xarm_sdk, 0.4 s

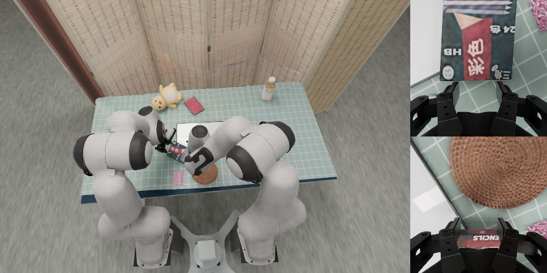R 381 53 47, 6 14 -99, -90 43 0, 50. L 451 202 50, -7 -15 -99, -91 42 0, 50. Camera -139 -21 1235, 48 1 -88, -3 -100 -2
right.set_servo_cartesian([380.8, 53.5, 46.6, 179.8, 8.9, -115.6])
right.set_gripper_position(495)
left.set_servo_cartesian([451.4, 202.4, 50.5, 179.8, -9.4, -115.0])
left.set_gripper_position(497)

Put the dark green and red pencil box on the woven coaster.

right.set_servo_cartesian([344.6, 8.2, 50.4, 180.0, 10.1, -114.0])
right.set_gripper_position(500)
left.set_servo_cartesian([406.2, 147.9, 50.5, 179.9, -9.8, -113.6])
left.set_gripper_position(500)
